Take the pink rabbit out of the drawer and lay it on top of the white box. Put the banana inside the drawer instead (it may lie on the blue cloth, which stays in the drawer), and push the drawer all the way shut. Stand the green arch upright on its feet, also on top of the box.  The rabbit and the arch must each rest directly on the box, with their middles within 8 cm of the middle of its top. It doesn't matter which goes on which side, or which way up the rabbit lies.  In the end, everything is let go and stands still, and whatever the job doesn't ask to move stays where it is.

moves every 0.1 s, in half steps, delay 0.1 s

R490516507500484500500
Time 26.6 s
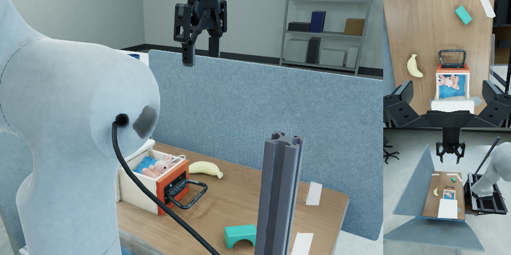C523 R506534406501600501448501415085e447453302

R478534513497466499500
R471546519497460499491
R477544521496462497491
R480538519497462499490
R478540518497462499500
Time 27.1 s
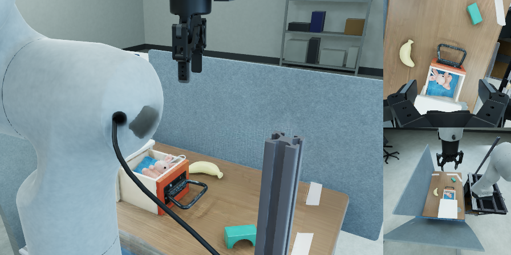C523 R500544409502600498480499402075e451451304

R476542519497462499493
R478542518497462499500
R478542518497462499493
R478542518497462499500
R475542517497462499493
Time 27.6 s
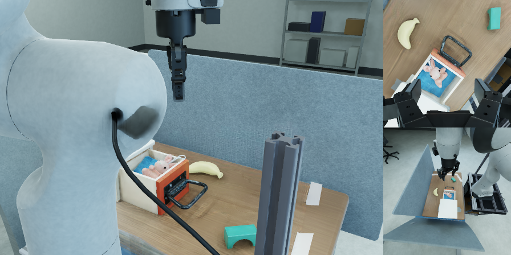C523 R493555414503600496517496402063e457448310

R476540519497462499500
R479540520497460499493
R478542518497460499500
R479544517497462499493
R480546514499462498500
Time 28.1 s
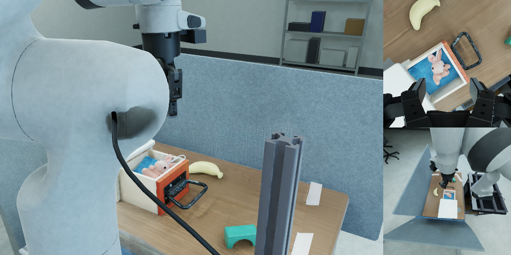C523 R486565418506600495551493415054e461446319

R485548514497462499493
R486550512498462501500
R492544511498466501492
R495538507499472498495
R497530504499476498500
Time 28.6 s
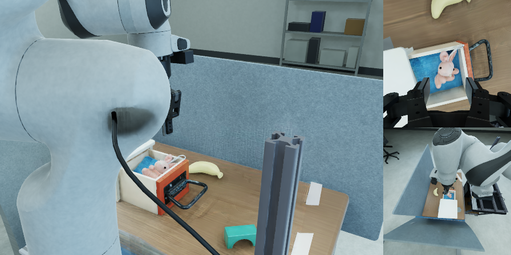C523 R483577420508600495576491436042e464444329

R497518504500486500500
R501514502500490500500
R501514502500488500500
R498518501498488501500
R499518503498488501500
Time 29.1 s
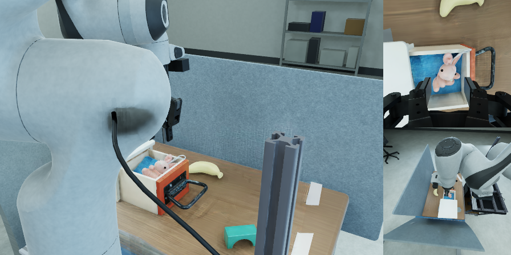C523 R483580420509600496583490445042e465444333

R500516504499490498500
R500516504499490498500
R500514500500490500500
R501506502
hold
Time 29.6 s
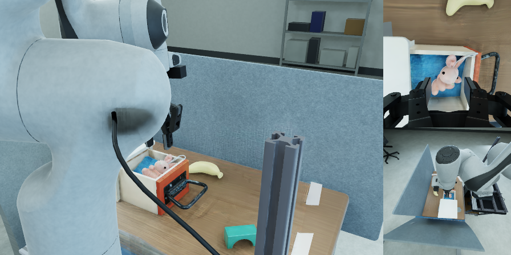C523 R482584421509599495588490453042e466444337

hold
hold
R501530497500508500500
R503560496500516500500
R503556496500510500500
R505536502
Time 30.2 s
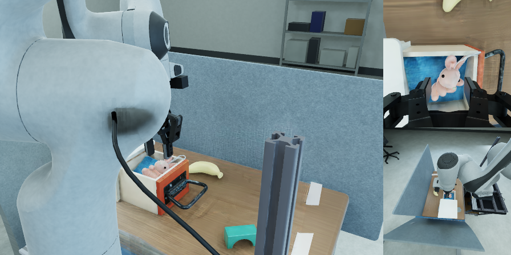C523 R483593420508599495585490448042e467445344

R505520502
R504522498499500498460
R502518499500500500460
R501502502500502500462
R501498502500502500471
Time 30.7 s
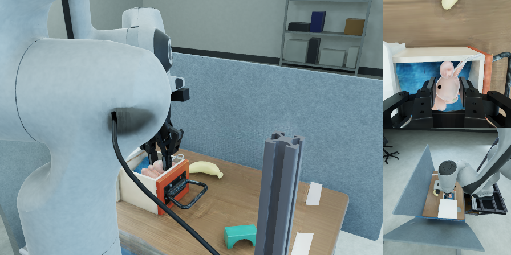C523 R483596420509599495584490447020e468446350

R501498502500500500480
R501500502500500500480
R497456499500500500480
R495412498
R479378488
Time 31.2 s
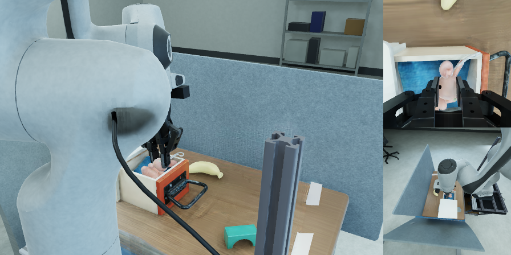C523 R483588420509599495584490447020e467445344

R462386477500504500490
R445444496
R441482525
R439504544498504501490
R465502529
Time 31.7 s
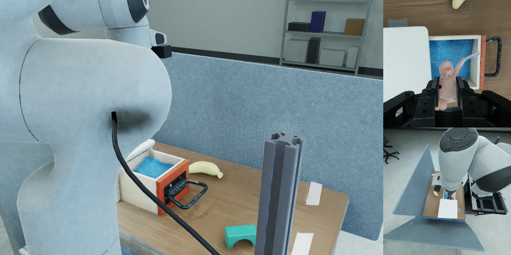C523 R470573422509599495583490445020e463445327

R467502528
R461514533
R444518550498504501490
R459516538
R474510529
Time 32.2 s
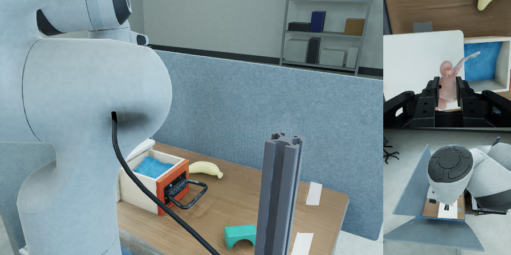C523 R461575431509599494582490444020e462444337

R476508523
R470510524
R475510521500502500490
R484506517
R487504513
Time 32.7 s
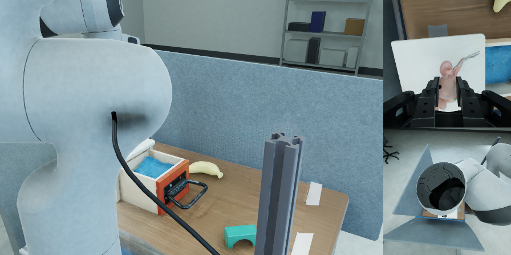C523 R455577437508600495581490443020e462445346

R489506510
R489506510
R489506510
R487504511
R492504506499502498490
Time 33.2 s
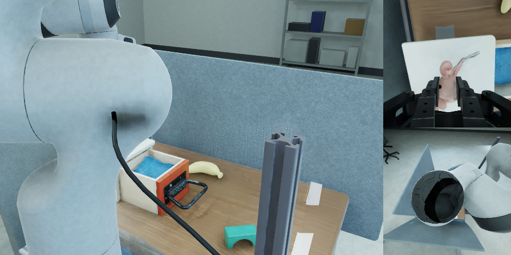C523 R452578440508600495581490443020e461445348

R497504504
hold
hold
hold
hold
R500516500
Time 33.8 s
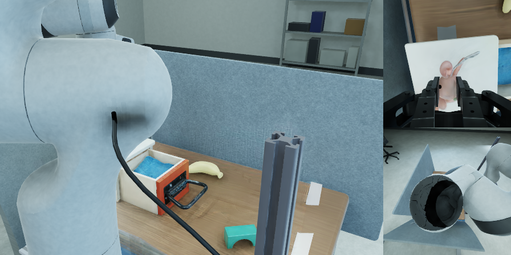C523 R451578440509599494581489442020e461446350

R500532500
R500528500
R500510500
R502496499503500501526
R502502499500500500526
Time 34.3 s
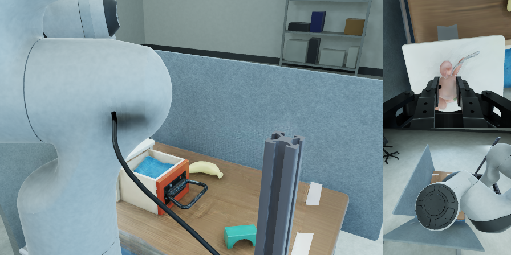C523 R451582440509599494581489442020e461446353

R501504497500500500526
R500502500500500500518
R514462502501502502509
R528424502501506502500
R553432498503520501500
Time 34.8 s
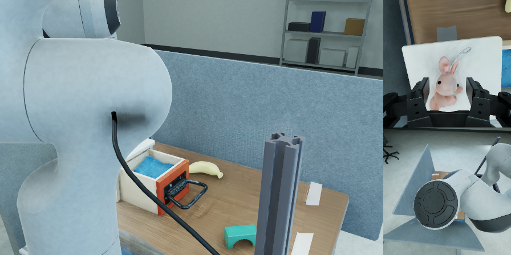C523 R454576441509599495580490440046e462446351

R565474497504530503500
R544516498503520501500
R542514504504520503505
R547504504505528502505
R547504501505520502500
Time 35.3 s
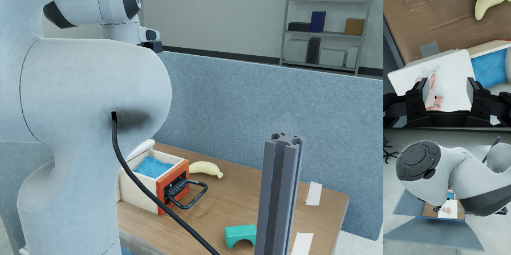C523 R467573441506600496562493422051e464445346

R549514500505520502500
R543522501505530502500
R541518502504522503500
R544524503504520503500
R539528503505528502500
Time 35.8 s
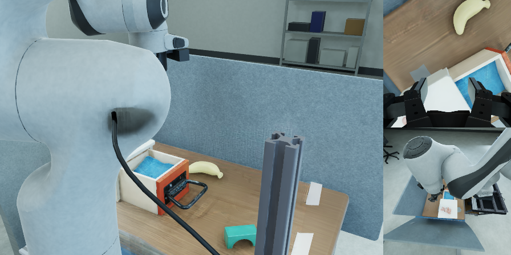C523 R479577441504600498545496411051e466445348

R537526502505520502500
R543530501504520503506
R542528504505530502506
R539524503503520501500
R541528502505520502500
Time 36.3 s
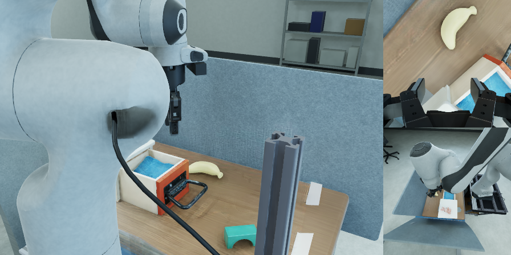C523 R491585441503600501524500403057e469447354

R543528505505530502500
R538526501505520502500
R536528500503518501505
R528520506505522502505
R538522504504522503500
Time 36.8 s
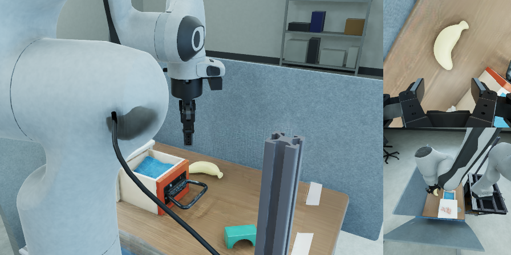C523 R500591442502600504502504400062e472449360

R526518503503512501500
R515510504503508501500
R514508502503510501500
R520514499503512501500
R519514502503510501500
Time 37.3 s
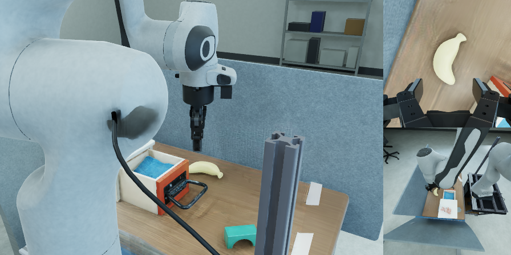C523 R506595442502600505491506401062e475450364

R511510504503506501500
R512506501500506500500
R513506500500508500500
R514508502503508501500
R510506502
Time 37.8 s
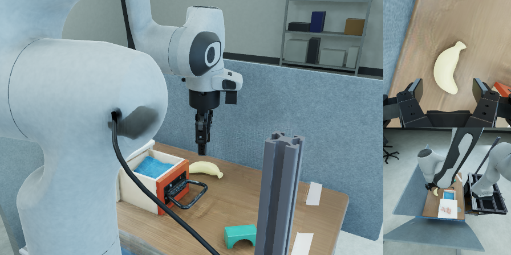C523 R509596443502600506485506401062e476451366

R504504500
hold
hold
hold
hold
R496528502
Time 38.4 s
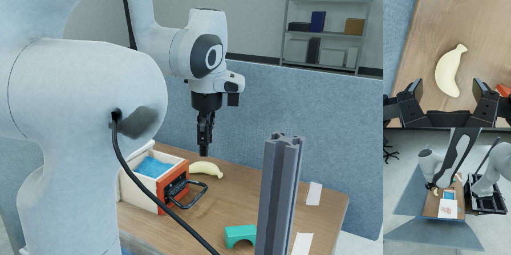C523 R510597443502600507484507402062e477453369

R496554504
R499570507
R503562510
R504538509
R500528504
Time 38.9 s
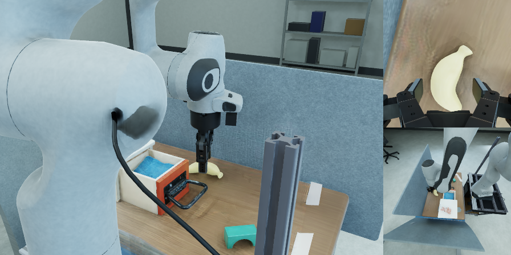C523 R510611444502600507484507402062e480458377

R502516504500500500460
R501508502500500500460
R502502504500500500460
R501500502500500500460
R500502500500500500460
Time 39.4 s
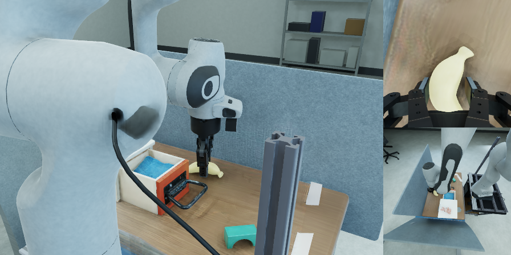C523 R510613444502600507484507402042e481459378

R500502500498500501460
R493458495500502500460
R487412488
R481400480501518497490
R478426473499532498490
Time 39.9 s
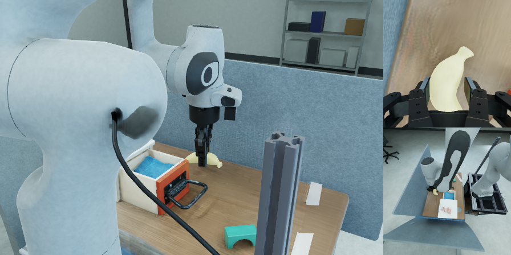C523 R508599443502600508477508403041e477454370

R478458473501536497490
R477454476503536496490
R474446470503536496490
R469452464501536497490
R463468462503536496490
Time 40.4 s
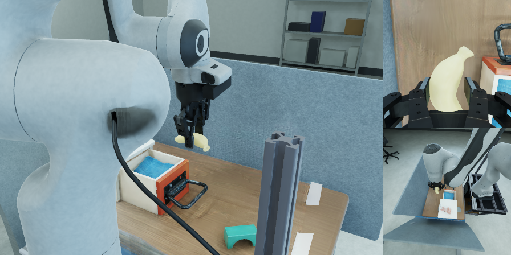C523 R502588437506599508449510415041e471447354

R460474460503536496490
R455488455503534496490
R457494454503534496490
R462502459503534496490
R468504467504528498490
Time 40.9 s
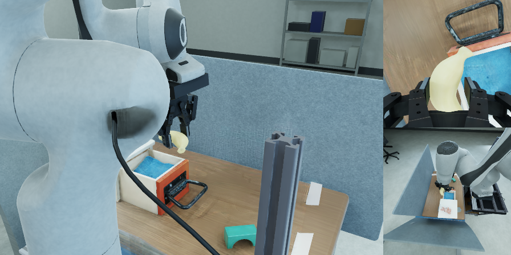C523 R491585426511599508424513436041e467444339

R476504474504522498490
R488500486502512499490
R489500487501508497490
R490500489501512497490
R486502485501512497490
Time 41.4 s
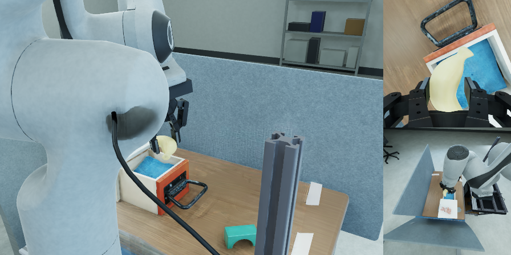C523 R486586421513599507415515450041e464444335

R489500487502508499490
R492498488502508499490
R492500488502510499490
R488500490502508499490
R492500493502506499490
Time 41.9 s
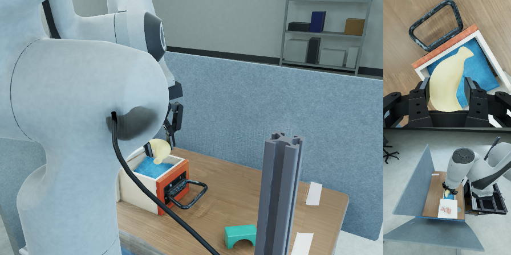C523 R483586418514599507411516457041e463444332

R497498495
hold
hold
hold
hold
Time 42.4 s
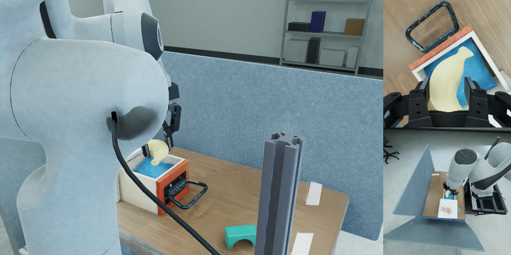C523 R482586417514599507410516459041e463444334

R497520499497502504490
R495540498496506506490
R493552504496504506490
R496546509
R497530508
R498524505
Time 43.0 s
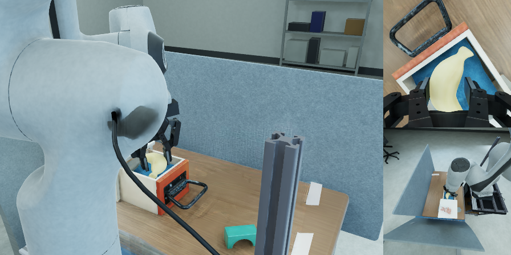C523 R481595417511599505409512460041e465445344

R499512503
R501504502
R501502502502500499514
R499504503500500500508
R499504503500500500508
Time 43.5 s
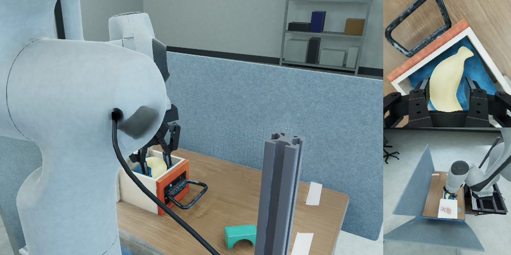C523 R481598418512599505409513460047e466445346

hold
R504454500
R511406495
R505420493
R496476491
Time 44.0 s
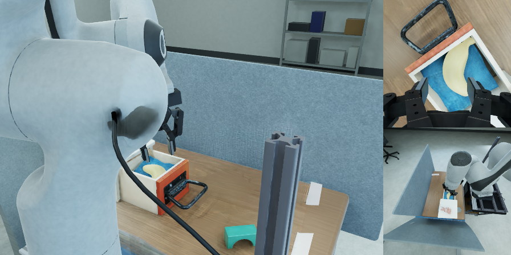C523 R483583417512599506409514460049e463444336

R497522499
R503510505
R504494504
hold
hold
